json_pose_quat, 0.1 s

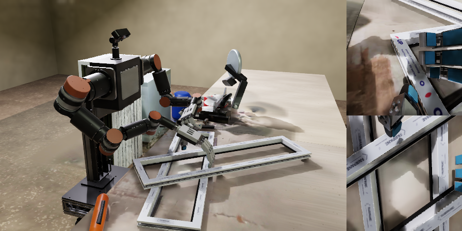R 555 -206 81, -30 -2 -95, -82 51 25, 142, tips -102 -34 150, -164 -201 127, -135 -219 124, -106 -237 122. L 445 214 33, 53 17 -83, 42 -90 9, 22, tips -100 71 132, -103 121 138, -60 110 119, -34 123 112. Camera 990 -1678 863, -32 88 -34, 94 34 0
{"right": {"position": [0.555, -0.206, 0.081], "rotation": [0.138, 0.492, -0.857, -0.067], "gripper": 0.142, "thumb": [-0.102, -0.034, 0.150], "index": [-0.164, -0.201, 0.127], "middle": [-0.135, -0.219, 0.124], "ring": [-0.106, -0.237, 0.122]}, "left": {"position": [0.445, 0.214, 0.033], "rotation": [0.020, -0.931, -0.222, -0.291], "gripper": 0.022, "thumb": [-0.100, 0.071, 0.132], "index": [-0.103, 0.121, 0.138], "middle": [-0.060, 0.110, 0.119], "ring": [-0.034, 0.123, 0.112]}}

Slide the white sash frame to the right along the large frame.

{"right": {"position": [0.560, -0.222, 0.081], "rotation": [0.137, 0.485, -0.861, -0.068], "index": [-0.164, -0.200, 0.127], "middle": [-0.135, -0.219, 0.125], "ring": [-0.104, -0.235, 0.124]}, "left": {"gripper": 0.021, "middle": [-0.061, 0.110, 0.120], "ring": [-0.034, 0.122, 0.111]}}
